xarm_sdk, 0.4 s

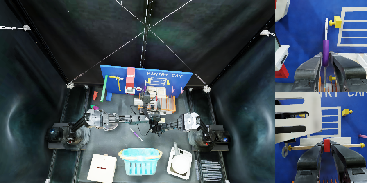R 229 -111 209, 89 -6 44, -6 -100 0, 10. L 282 -27 236, 100 -3 -9, -3 -100 2, 11. Camera -231 66 1244, 45 -4 -89, 1 -100 5
right.set_servo_cartesian([228.9, -111.3, 208.9, -0.2, -63.6, 176.5])
right.set_gripper_position(134)
left.set_servo_cartesian([281.8, -26.7, 235.7, 165.9, -84.4, 12.4])
left.set_gripper_position(159)

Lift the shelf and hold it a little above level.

right.set_servo_cartesian([226.9, -111.3, 201.9, -0.4, -63.7, 176.6])
right.set_gripper_position(0)
left.set_servo_cartesian([282.0, -32.4, 236.6, 155.4, -84.9, 24.0])
left.set_gripper_position(0)
